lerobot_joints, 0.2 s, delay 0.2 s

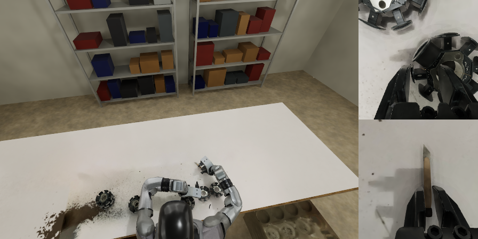R joints -54 -51 33 17 42 52 31, 380 -161 17, 48 42 -77, 64 -76 -1, 12. L joints -91 20 -71 -10 -64 81 -20, 198 -53 20, -5 -23 -97, -98 20 1, 31. Camera -101 -18 992, 70 0 -72, -2 -100 -2
{"right_j1.pos": -54.2, "right_j2.pos": -51.1, "right_j3.pos": 32.9, "right_j4.pos": 17.3, "right_j5.pos": 41.9, "right_j6.pos": 51.8, "right_j7.pos": 30.9, "right_grip.pos": 14, "left_j1.pos": -91.2, "left_j2.pos": 19.5, "left_j3.pos": -70.7, "left_j4.pos": -9.8, "left_j5.pos": -63.9, "left_j6.pos": 80.7, "left_j7.pos": -20.4, "left_grip.pos": 39}

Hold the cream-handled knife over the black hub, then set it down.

{"right_j1.pos": -54.4, "right_j2.pos": -51.0, "right_j3.pos": 33.0, "right_j4.pos": 17.8, "right_j5.pos": 41.8, "right_j6.pos": 51.8, "right_j7.pos": 31.4, "right_grip.pos": 35, "left_j1.pos": -91.1, "left_j2.pos": 19.6, "left_j3.pos": -70.5, "left_j4.pos": -9.8, "left_j5.pos": -63.9, "left_j6.pos": 80.7, "left_j7.pos": -20.4, "left_grip.pos": 57}
